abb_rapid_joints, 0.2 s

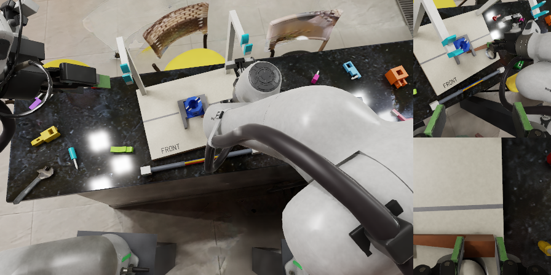R joints 61 19 -29 -142 30 172 -9, 482 -76 54, 25 7 -96, 26 -97 0, 35. L joints 12 -54 1 -152 -37 108 24, 344 239 422, 32 -53 -78, -12 -85 52, 73. Camera 75 5 917, 32 2 -95, 4 -100 -1
T_ROB_R: MoveAbsJ [61.1,18.9,-29.1,-141.6,30.4,171.9,-8.6], vmax, fine, tool0;
T_ROB_R: g_MoveTo 35.2;
T_ROB_L: MoveAbsJ [12.4,-54.4,0.6,-151.8,-37.3,107.6,24.0], vmax, fine, tool0;
T_ROB_L: g_MoveTo 72.7;

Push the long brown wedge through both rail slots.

T_ROB_R: MoveAbsJ [59.9,18.4,-27.9,-141.9,30.9,172.2,-10.3], vmax, fine, tool0;
T_ROB_R: g_MoveTo 0.0;
T_ROB_L: g_MoveTo 72.8;
